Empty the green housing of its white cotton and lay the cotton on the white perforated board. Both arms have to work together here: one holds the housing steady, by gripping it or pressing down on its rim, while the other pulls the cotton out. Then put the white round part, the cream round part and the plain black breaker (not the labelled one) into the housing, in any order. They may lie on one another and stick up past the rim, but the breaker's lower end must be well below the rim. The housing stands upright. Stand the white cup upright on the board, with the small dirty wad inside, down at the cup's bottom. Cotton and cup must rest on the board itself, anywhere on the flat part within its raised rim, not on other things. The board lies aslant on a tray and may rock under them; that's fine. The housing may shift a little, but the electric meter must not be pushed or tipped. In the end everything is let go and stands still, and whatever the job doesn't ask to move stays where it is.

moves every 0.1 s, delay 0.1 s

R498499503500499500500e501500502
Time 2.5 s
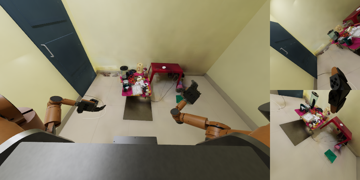C548 R632656393486567573401497484150e632631284 L377688374472538588596508527151e362635280 E500548

R492494513499496500500e505498506
R484486525497492501500e510495512
R475479533495488500500e515492517
R464473536495484498500e518489522
R451469535494480497500e521486525
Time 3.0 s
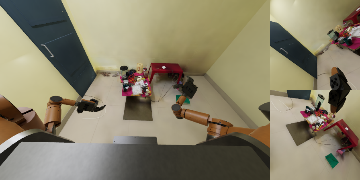C548 R620648407474573563406496466150e639627291 L377688374472538588596508527151e362635280 E500548

R441467528493476493500e523483526
R433467516493473490500e526480525
R428472501493470486500e527477524
R427479484493468483500e527475522
R433488469494468481500e526474520
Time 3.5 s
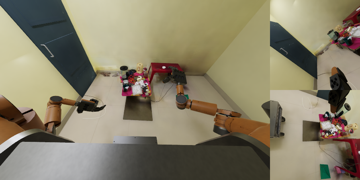C548 R586635413466587536433504426150e651617303 L377688374472538588596508527151e362635280 E500548

R441496457495468480500e525474517
R453503449496470479500e523475514
R465508446497473481500e520476511
R475510447497476484500e518479508
R484510454498480487500e514483505
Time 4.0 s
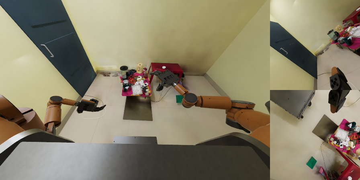C548 R557636384492599511493511401150e664604310 L377688374472538588596508527151e362635280 E500548

R491508466498486491500e510487503
R497505481499492495500e506493502
R499501493500497498500e502498500
hold
hold
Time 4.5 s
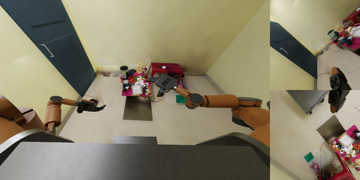C548 R555638375500600509509509401150e667599311 L377688374472538588596508527151e362635280 E500548

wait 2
L501501501e500500500
L502504502500502503500e500500502
L503507504500504506500e500500504
L505510507501505509500e500499505
L507512509501507512500e500499506
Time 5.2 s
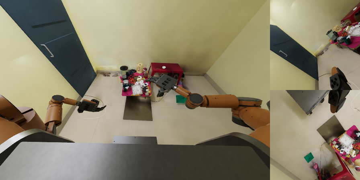C548 R555638375500600509508509401150e667599311 L378690375473536589596514523151e362635281 E500548

L507513511502509514500e499498509
L506513514503510516500e499498510
L506511516504512518500e499497512
L506508520507514521500e499496512
L505504524509515523500e498496513
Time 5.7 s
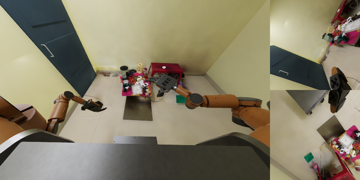C548 R555638375500600509508509401150e667599311 L381697383482522596590544506151e361633287 E500548

L505499528510517524500e497495515
L507492532512519525500e497494516
L509485535515521526500e496493514
L513478537517523527500e496493514
L518472538518524527500e495492515
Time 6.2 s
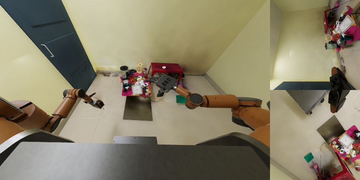C548 R555638375500600509508509401150e667599311 L385693400514495599558581495151e360630294 E500548

L526466537520525527500e494491516
L532460534521526527500e494490515
L540457529521527526500e493490515
L548456523521528525500e493489515
L552456515521528524500e492488514
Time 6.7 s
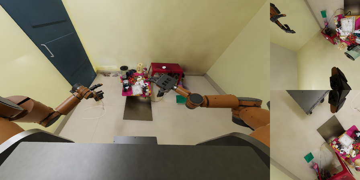C548 R555638375500600509508509401150e667599311 L403672418567480572511598517151e357625302 E500548

L555459505522528523500e491488513
L557464496521529523500e491488513
L558470487519528523500e491487513
L555476480518526521500e492488512
L551482475517526519500e492488511
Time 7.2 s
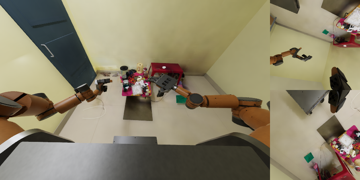C548 R555638375500600509508509401150e667599311 L434652416598499519490582556151e352618310 E500548

L545488471516524518500e492488510
L539494468514522517500e493489509
L533499467512520515500e494490507
L526501471511517512500e495491507
L521503474509514510500e496492506
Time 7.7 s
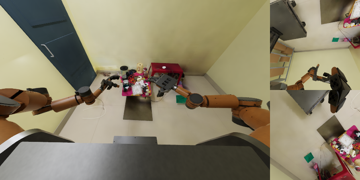C548 R555638375500600509508509401150e667599311 L455647400593531481497560580151e348612314 E500548

L515504478507511509500e496494504
L509503484505508506500e497496503
L505503491502505503500e498498501
L502502497e499499500
hold
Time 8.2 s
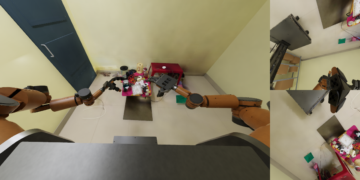C548 R555638375500600509508509401150e667599311 L461648391585543470504552586151e347610316 E500548

hold
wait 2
R500508500e500508500 L500508499e500508500
R500515500e500515500 L500515500e500515500
R500516500e501518502 L500516500e498519502
R500518500e500520502 L500518500e498520502
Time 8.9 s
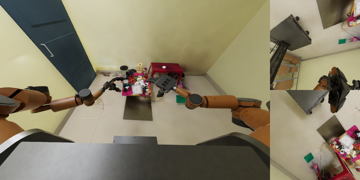C549 R555640368500600509508509401150e668601304 L462650385585544470504552585151e348611310 E500548

R500518500e500519501 L500518500e500519501
R500517500e501519503 L500517499e498519502
R500518500e501520503 L500518500e498521502
R500518500e500519501 L500518500e499519501
R500517500e501519503 L500517500e497519503
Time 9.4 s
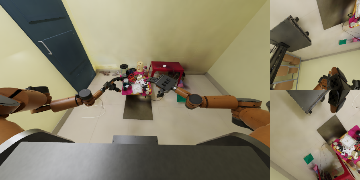C548 R553641375499600509509509401150e666601312 L459650391585543471503552586151e346611314 E500548

R500518500e501521503 L500518500e498521503
R500518500e500519502 L500518500e499520502
R500518500e500518501 L500518500e500519500
R500517500e501519502 L500517499e498519502
R500518500e500520502 L500519500e498520502
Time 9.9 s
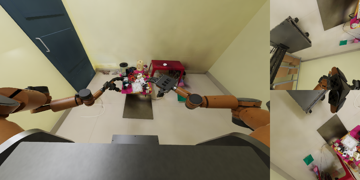C548 R554640373500600509508509401150e667601309 L461650389585543470504552585151e347611314 E500548

R500518500e500519501 L500518500e500519501
R500517500e501519503 L500517499e497519503
R500518500e501520503 L500518500e498521503
R500518500e500519502 L500518500e499520501
R500518500e500518500 L500518500e500518500
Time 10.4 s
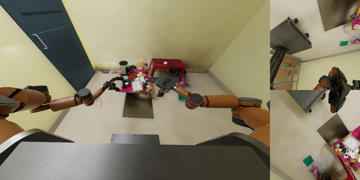C548 R551640373499600509510509401150e664600311 L457649388585543471503552586151e343611312 E500548

R500517500e500519502 L500517500e498519502
R500518500e500520502 L500518500e499520502
R500518500e500518501 L500518500e500519501
R500517500e500519503 L500517500e498519502
R500518500e500520502 L500518500e498521502
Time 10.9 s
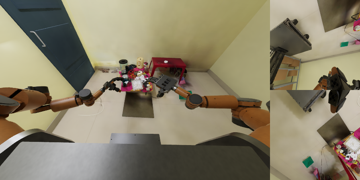C548 R555640377499600509509509401150e668600314 L461649393585543470503552585151e348610317 E500548

R500518500e500519501 L500518500e499519501
R500517500e501519503 L500517500e498519503
R500518500e501521503 L500518500e498521503
R500517500e500519502 L500518500e499520501
R500518500e500518501 L500518500e500518500
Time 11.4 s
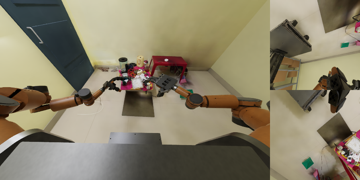C548 R556640372499600509510509401150e669600309 L462649387585543471503552586151e348611311 E500548

R500517500e500519502 L500517499e498518502
R500518500e500520502 L500518500e498520502
R500518500e500518501 L500518500e500519501
R500517500e500519503 L500517499e498519502
R500512500e500514503 L500512500e498515502
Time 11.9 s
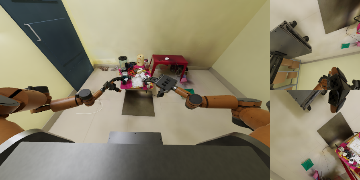C548 R554639374499600509509509401150e667599310 L461649390585543470504552586151e347609315 E500548

R500506500e500507501 L500506500e500507501
R500503500e500504501 L500503500e500504501
R500503500e500504502 L500503500e499505502
R500503500e500505502 L500503500e499505502
R499503500e500505503 L500503500e498505502
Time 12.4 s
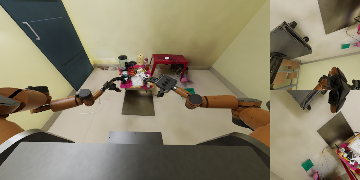C549 R556640369499600509511509401150e670600308 L462649383586543472502552586151e349611305 E500548

R499503500e500505503 L500503500e498506503
R500503500e501506503 L500503500e498506503
R500504500e501505501 L500505500e500506501
R500503500e500503501 L500503500e500503501
R500503500e500504501 L500503500e500504501
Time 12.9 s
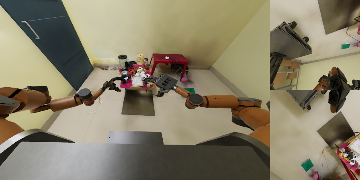C548 R555639371500600509507509401150e667599307 L461648389585543469505552585151e346610315 E500548

R500503500e501504501 L500503499e499505501
R500503500e501504502 L500503499e499505502
R500503500e501505502 L500503500e499505503
Re501504503 L500502500e498505503
Re501503503 Le498504503
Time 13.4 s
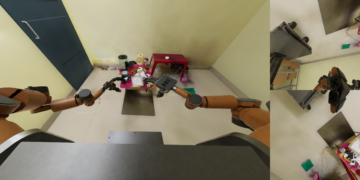C548 R555640371500600509507509401150e666600306 L461649389585543469505552585151e347611315 E500548

Re501504503 Le498504503
Re501504503 Le498504503
Re501503503 Le498504503
Le498504503
Le498504503
Le498504503
Le498504503
R500507500e500508500 L500508500e501508499
R500514500e500515500 L500515500e501515500
R500517500e501518502 L500517500e499519502
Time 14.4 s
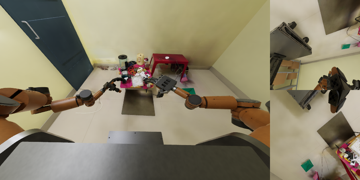C548 R555642371500600509507509401150e666602305 L461651389585543469505552585151e347612314 E500548

R500518500e501520502 L500518500e499521502
R500518500e501519501 L500518500e500519501
R500518500e500518500 L500518500e500518500
R500517500e501518502 L500517500e498519502
R500518500e501520502 L500518501e498520502
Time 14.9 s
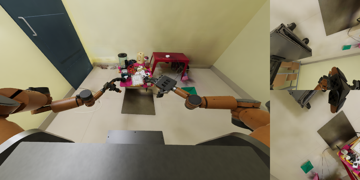C548 R556641372499600509509509401150e669600308 L463650387585543470503552586151e350611310 E500548

R500518500e501519501 L500517500e500519501
R500517500e501519503 L500517499e497519502
R500518500e501520503 L500518500e498521503
R500518500e501519501 L500518501e499519501
R500518500e500518500 L500518501e500518500
